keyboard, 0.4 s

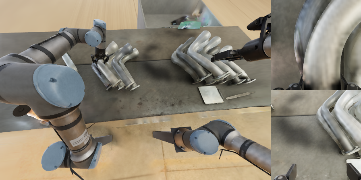R 430 323 322, -1 87 49, 100 -1 5, 88. L -288 618 525, -25 94 -24, 86 33 38, 58. Camera 749, 3 91 42, 100 -3 0

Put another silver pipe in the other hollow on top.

L> f3 s1 z14
